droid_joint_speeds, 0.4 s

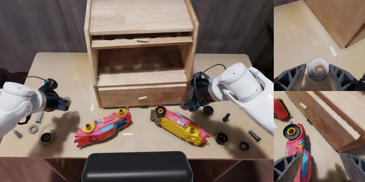R joints -53 -24 47 -105 38 52 40, 448 -214 152, 31 43 -85, 81 -59 0, 64. L joints 51 -14 -34 -105 -75 41 -1, 468 277 128, 52 -28 -81, -46 -89 1, 37. Camera -4 2 853, 58 -2 -81, -2 -100 1

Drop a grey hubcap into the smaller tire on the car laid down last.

[-0.39, 0.09, 0.15, 0.37, 0.29, -0.29, -0.39, 0.25, 0.05, 0.07, -0.03, -0.56, -0.17, -0.07, 0.30, 1.00]
